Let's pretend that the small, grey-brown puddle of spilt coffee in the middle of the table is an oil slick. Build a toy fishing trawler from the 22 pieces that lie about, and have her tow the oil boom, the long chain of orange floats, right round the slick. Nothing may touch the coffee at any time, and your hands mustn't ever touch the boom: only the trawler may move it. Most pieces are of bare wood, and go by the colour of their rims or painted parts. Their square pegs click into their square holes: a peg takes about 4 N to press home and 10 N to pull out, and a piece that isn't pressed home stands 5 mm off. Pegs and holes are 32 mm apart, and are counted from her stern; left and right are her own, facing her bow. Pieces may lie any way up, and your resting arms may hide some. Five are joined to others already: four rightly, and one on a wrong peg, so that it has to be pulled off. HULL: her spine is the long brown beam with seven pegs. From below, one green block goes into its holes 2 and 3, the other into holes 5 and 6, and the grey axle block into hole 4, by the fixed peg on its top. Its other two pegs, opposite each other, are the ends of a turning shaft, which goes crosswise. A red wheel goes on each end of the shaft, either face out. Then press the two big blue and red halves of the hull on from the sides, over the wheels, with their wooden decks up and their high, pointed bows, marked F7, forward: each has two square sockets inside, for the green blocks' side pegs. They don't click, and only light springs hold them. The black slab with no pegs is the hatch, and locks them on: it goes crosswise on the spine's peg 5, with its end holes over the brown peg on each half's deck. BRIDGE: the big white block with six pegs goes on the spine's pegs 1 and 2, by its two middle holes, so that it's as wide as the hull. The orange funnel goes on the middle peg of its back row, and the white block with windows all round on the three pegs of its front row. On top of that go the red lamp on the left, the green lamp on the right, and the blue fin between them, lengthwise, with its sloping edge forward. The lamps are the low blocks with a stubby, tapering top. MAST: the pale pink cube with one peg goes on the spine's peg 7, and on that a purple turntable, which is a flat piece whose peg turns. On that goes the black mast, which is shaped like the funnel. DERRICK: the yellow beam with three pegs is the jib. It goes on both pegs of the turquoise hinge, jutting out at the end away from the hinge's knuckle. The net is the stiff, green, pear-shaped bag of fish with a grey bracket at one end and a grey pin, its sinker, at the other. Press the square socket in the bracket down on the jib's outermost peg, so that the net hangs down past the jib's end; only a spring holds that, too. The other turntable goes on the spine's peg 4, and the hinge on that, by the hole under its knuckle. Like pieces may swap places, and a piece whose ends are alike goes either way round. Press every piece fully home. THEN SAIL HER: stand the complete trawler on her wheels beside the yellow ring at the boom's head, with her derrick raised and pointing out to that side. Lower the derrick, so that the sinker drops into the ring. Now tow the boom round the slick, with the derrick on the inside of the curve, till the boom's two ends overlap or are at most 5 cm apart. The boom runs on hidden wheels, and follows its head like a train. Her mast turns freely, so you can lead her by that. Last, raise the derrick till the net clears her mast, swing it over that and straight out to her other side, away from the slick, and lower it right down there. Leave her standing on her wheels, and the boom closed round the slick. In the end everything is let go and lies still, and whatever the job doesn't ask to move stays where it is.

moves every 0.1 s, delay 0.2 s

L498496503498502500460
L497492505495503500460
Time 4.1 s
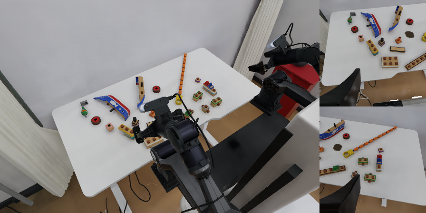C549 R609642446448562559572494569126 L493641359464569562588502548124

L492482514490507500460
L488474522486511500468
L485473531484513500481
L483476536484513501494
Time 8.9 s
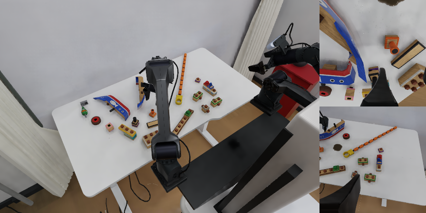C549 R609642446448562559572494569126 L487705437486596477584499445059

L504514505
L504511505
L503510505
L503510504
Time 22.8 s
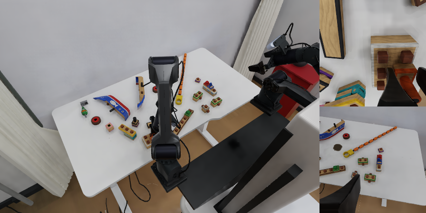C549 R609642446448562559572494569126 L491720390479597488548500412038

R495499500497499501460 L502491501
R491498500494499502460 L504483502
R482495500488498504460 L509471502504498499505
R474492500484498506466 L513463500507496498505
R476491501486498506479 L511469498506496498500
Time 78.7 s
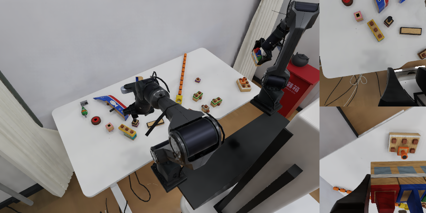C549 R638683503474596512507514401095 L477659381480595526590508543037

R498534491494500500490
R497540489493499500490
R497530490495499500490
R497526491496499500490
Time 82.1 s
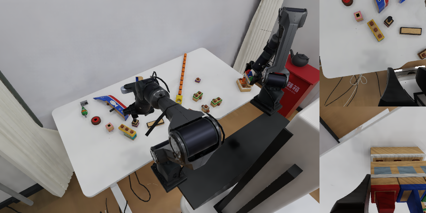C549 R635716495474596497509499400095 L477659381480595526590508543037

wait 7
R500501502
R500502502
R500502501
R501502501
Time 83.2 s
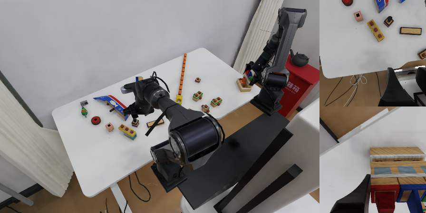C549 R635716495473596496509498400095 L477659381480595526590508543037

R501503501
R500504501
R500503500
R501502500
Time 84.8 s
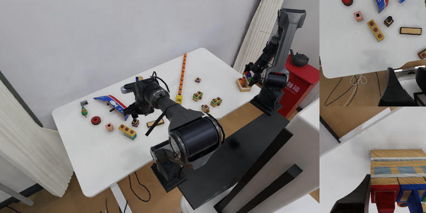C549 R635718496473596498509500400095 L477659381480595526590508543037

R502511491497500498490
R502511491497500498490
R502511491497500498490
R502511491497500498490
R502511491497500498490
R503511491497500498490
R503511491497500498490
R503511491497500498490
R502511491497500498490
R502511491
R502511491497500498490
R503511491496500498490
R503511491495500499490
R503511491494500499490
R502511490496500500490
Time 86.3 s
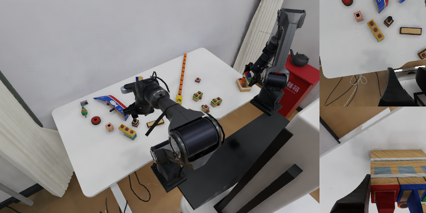C549 R635719496473596497508499400095 L477659381480595526590508543037

R502509491499500501490
R501509491500500499490
R501510490500500497490
R501509491498500496490
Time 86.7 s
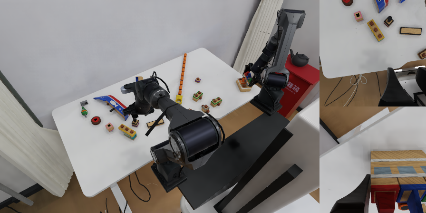C549 R635719495473596496509499400095 L477659381480595526590508543037

R503509493496500496490
R503509493496500497490
R502509492497499499490
R502510490
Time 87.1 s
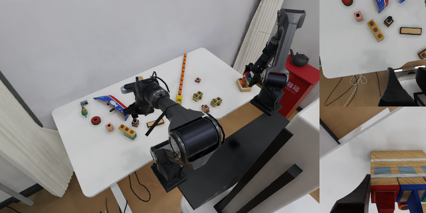C549 R635719495473596497507499400095 L477659381480595526590508543037

R502512489497498499490
R501512489497499499490
R500511489497499499490
R500511489497499499490
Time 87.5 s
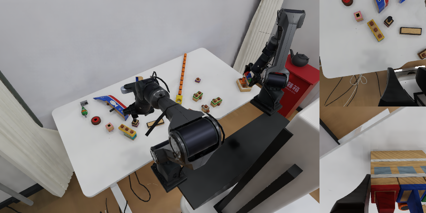C549 R635719495474596497508499400095 L477659381480595526590508543037

R501511489497499499490
R501509491
R500506493498500499490
R500507493
R500507493
R501507492
R500507492
R500507492
R500507492
R501507492
R501507492
R500507492
R500507492
R500507492
R500507492
R500507492
R500503496499500500490
R500498500500500500490
R500499500500500500521
R500499499500500500521
R500500500500500500517
hold
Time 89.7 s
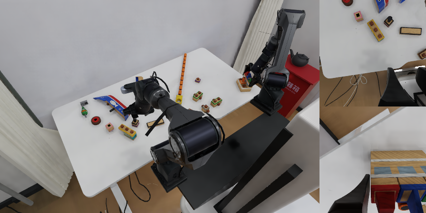C549 R635719496474596497508499400098 L477659381480595526590508543037

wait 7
R502491500
R505483500
R505465501
R505451501500500501500
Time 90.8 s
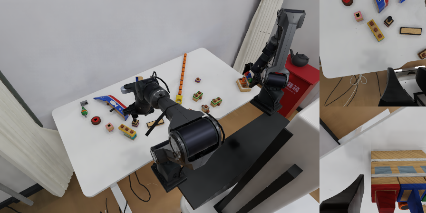C549 R635718496474597497508499400115 L477659381480595526590508543037

R491444502499497502500
R478442504499494503500
R466461504499492504500
R459480504499490504500
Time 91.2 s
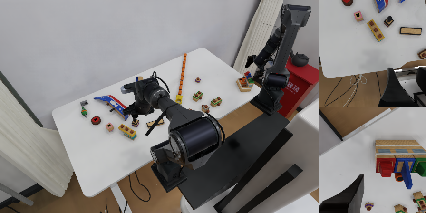C549 R635703498473596499509501400115 L477659381480595526590508543037

R457493504499490504500
R469496503500493502500
R468499502500494503500
R465503501499494504500
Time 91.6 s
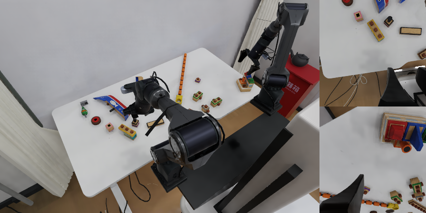C549 R624697500470595495519501402115 L477659381480595526590508543037

R459505502499493504500
R469505502500495503500
R469505500500495503460
R466506499500495503460
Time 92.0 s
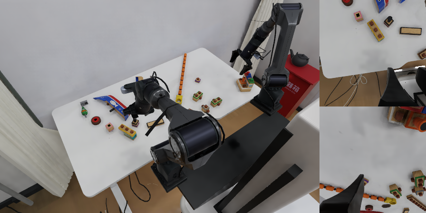C549 R610697500467594492528502404115 L477659381480595526590508543037

R460507498500493503460
R469505499501494502462
R469505497501494502475
R467506495500494502491
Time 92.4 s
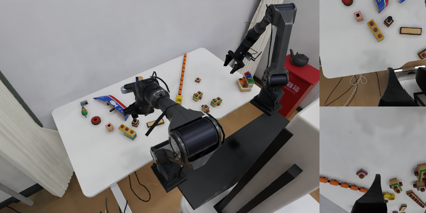C549 R599699499465593489535502406061 L477659381480595526590508543037

R461507493500493503500
R470506494500495502500
R471506492500495502500
R468506490500494502500
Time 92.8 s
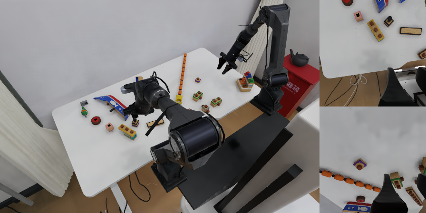C549 R588701496464592486542502409044 L477659381480595526590508543037

R463507487500493502500
R471505490500494502500
R472505488500495502500
R470506486500494502500
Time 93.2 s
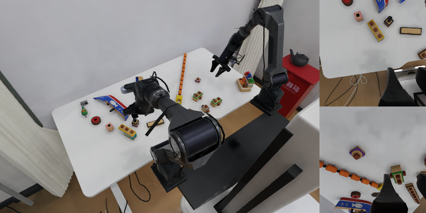C549 R579703493463591483547503412044 L477659381480595526590508543037

R465507482500493502500
R473506486500495502500
R474506484500495502500
R472506481500494502500
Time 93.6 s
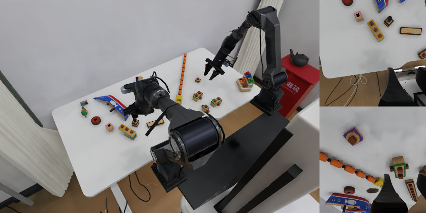C549 R569705487462590479553503415044 L477659381480595526590508543037

R469507478500493502500
R475505483499495501500
R477506481499495501500
R475506477499495501500
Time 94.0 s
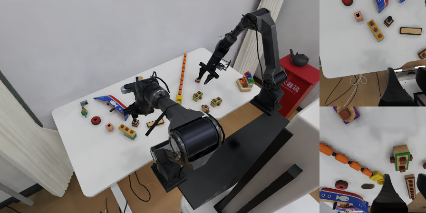C549 R558707479462589475560503420044 L477659381480595526590508543037

R472507473499494501500
R478505479500495501500
R480506478500495501500
R479506474499495501500
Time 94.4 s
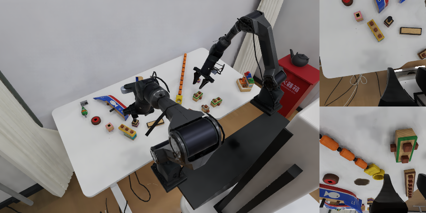C549 R551709471464589471565503424044 L477659381480595526590508543037

R476508469499494501500
R481506476499495501500
R483506475500495501500
R482506472500494501500
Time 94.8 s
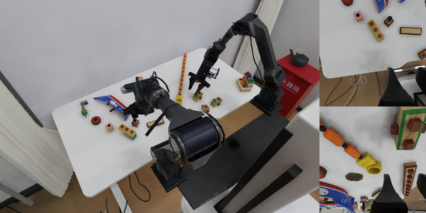C549 R544711462465588468570502429044 L477659381480595526590508543037

R480507467500494500500
R485506474499495500500
R487506473499495500500
R487506469499495500500
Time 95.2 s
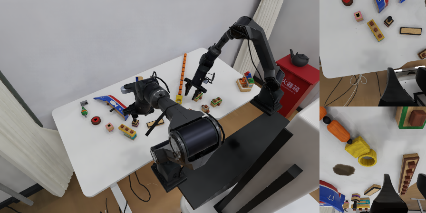C549 R538713452467588465575502434044 L477659381480595526590508543037

R485507465499495500500
R488506472499496500500
R491506474500496500500
R493505475500496500500
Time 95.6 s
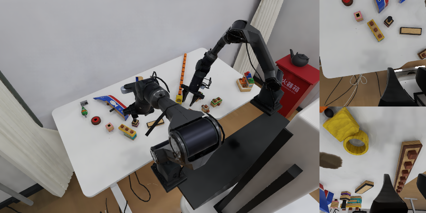C549 R535715443469587462579501438044 L477659381480595526590508543037

R493505477500496500500
R494504477500496500500
R495504482
R496503487500498500500
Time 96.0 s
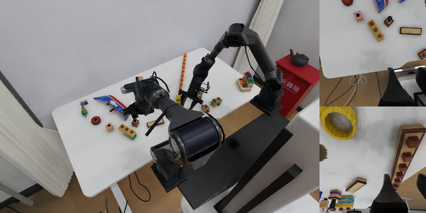C549 R533717433472587460582500443044 L477659381480595526590508543037

R497503490
R497503492
R497502492500499500500
R497502492
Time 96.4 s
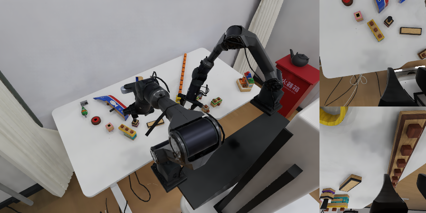C549 R532718428473587459583500445044 L477659381480595526590508543037

R498502492500498501500
R498502493
R499502496
R499501498
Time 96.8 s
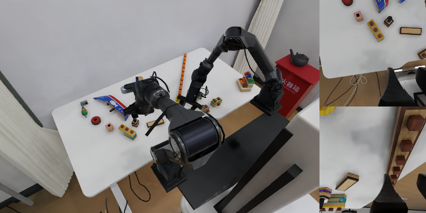C549 R531718425473587458584500446044 L477659381480595526590508543037

hold
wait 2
R498507497
R496513493
R494516491
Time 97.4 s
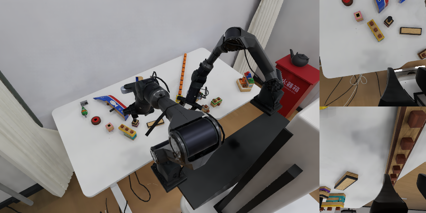C549 R531719424473587458585500447044 L477659381480595526590508543037

R494516491
R494513492
R495511494
R495509495500499500500
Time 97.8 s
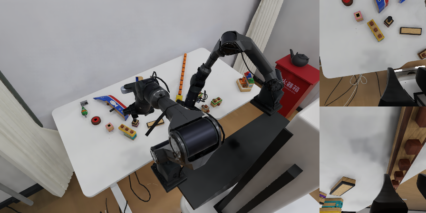C549 R530723422474587458585500447044 L477659381480595526590508543037

R496508496
R496507496
R497507496
R497507496
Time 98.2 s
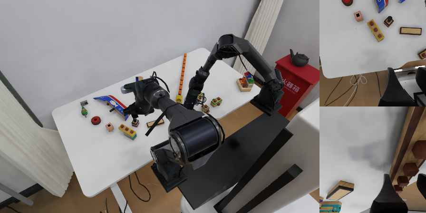C549 R528727420474587458585500447044 L477659381480595526590508543037

R497505498
R498502499
hold
hold
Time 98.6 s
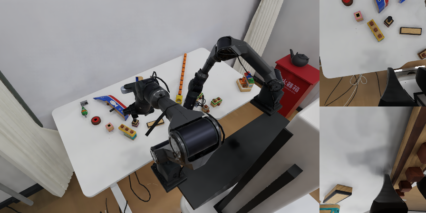C549 R528729418475587458585499447044 L477659381480595526590508543037

R499500501500500501460
R499500501500500501460
R499500500500500501470
R500500500500500500470
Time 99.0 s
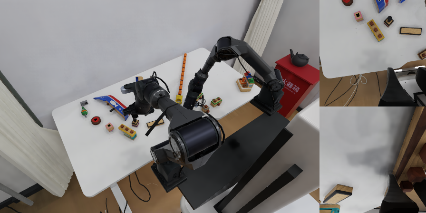C549 R528729418474587458585500447031 L477659381480595526590508543037

R501500500500500500470
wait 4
R501492500
R501483500
R505467508
R507453515500502499490
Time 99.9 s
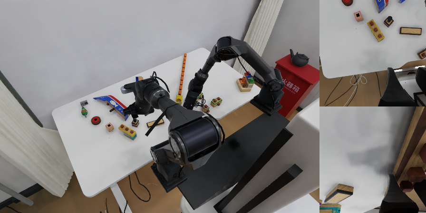C549 R527729418474587458585500447031 L477659381480595526590508543037

R514461525500503499490
R519474533500505498490
R524486537500505498490
R518491525499504498490
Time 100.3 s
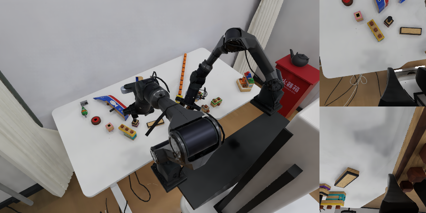C549 R529717424473588460584502446031 L477659381480595526590508543037

R519495524499503498490
R521496527499503499490
R526498532499504499490
R519497524
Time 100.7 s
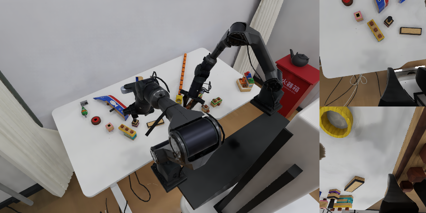C549 R534715433472588462581501442031 L477659381480595526590508543037

R521497522499503499490
R525496523499503499490
R531497527499504499490
R523497520
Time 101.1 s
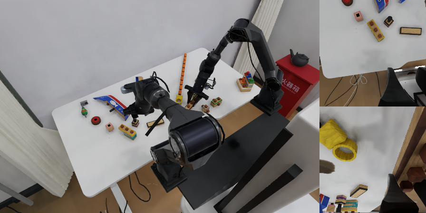C549 R542716443471589464578500438031 L477659381480595526590508543037

R525497518499503500490
R529496519499504500490
R535496522499505500490
R525496516498504500490
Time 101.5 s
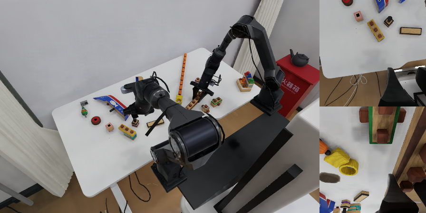C549 R549716450471589465576500435031 L477659381480595526590508543037

R526496514498504500490
R531495513498505501490
R538495515498505501490
R528495509498504500490
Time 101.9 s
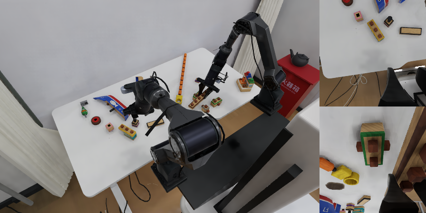C549 R559715458469589467572500431031 L477659381480595526590508543037

R528494507498505501490
R533494506498505501490
R540493507498506502490
R529494504498505501490
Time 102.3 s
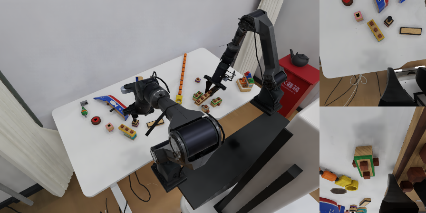C549 R570715462467589469568499427031 L477659381480595526590508543037

R526495501498505502490
R525496498498505502490
R526497497498505502490
R521497497498505502490
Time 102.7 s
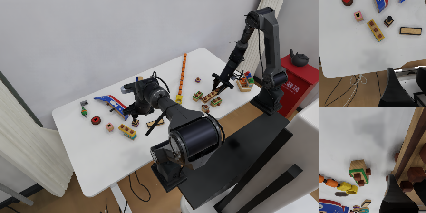C549 R579714464465589470564499423031 L477659381480595526590508543037

R517496498498505502490
R512496498498504502490
R507499498498503502490
R503502498498502502490
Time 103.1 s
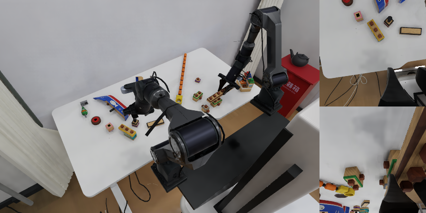C549 R588714464463588471561499421031 L477659381480595526590508543037

R502505497498502502490
R501507496498502501490
R501507497498503501490
R501505497498503501490
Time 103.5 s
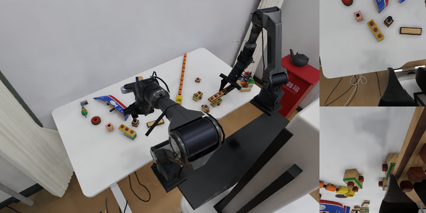C549 R589715464462588471560500420031 L477659381480595526590508543037

R502503498498502500490
R502501498
R501500498
R501500498
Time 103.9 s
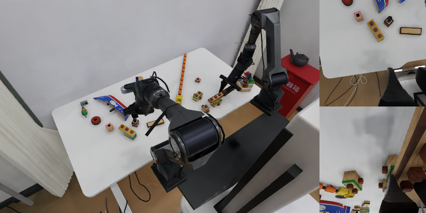C549 R589717464461587471560501420031 L477659381480595526590508543037

R501500499
hold
hold
hold
hold
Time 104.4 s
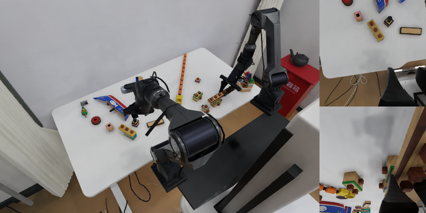C549 R590717464461587471559500419031 L477659381480595526590508543037

hold
hold
hold
R500503499500501501490
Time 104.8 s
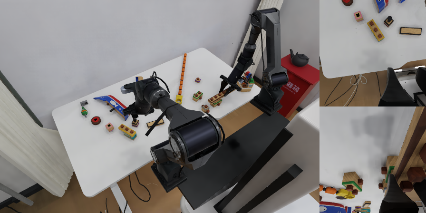C549 R590717464461587471559499419031 L477659381480595526590508543037

R501505498500502502490
R501504498
R500502499
hold
R499500498
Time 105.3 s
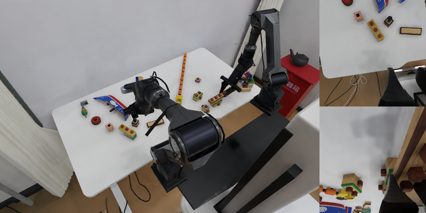C549 R590718464460587471558500419031 L477659381480595526590508543037

R499500498
R499499498
R499499498
hold
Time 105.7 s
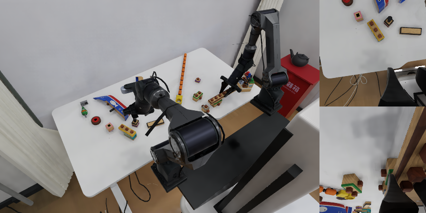C549 R590718463459587471558500418031 L477659381480595526590508543037

hold
hold
hold
R499500500
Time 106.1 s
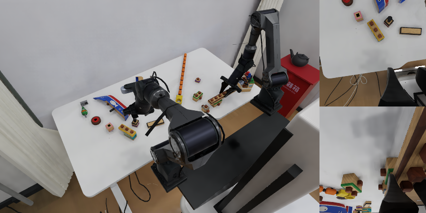C549 R590718463459586471557500418031 L477659381480595526590508543037

R499501499
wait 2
R500501499
R501502500
R500503500
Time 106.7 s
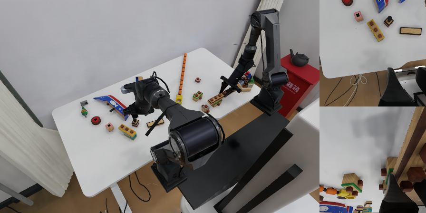C549 R590718463459586472557500418031 L477659381480595526590508543037

R500503501
R499504501
R499505501
R499504502
R500504502
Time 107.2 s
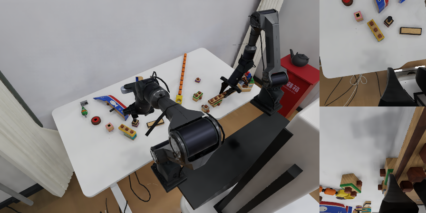C549 R590719463458586471557500418031 L477659381480595526590508543037

R502504503
R502504503
R502504503
R502504503
R502504502
R502503501
R503503501
R503503501
R502503501
R502503501
R502502500
R502502500
R502503500
R502503501
R502502501
R502499501
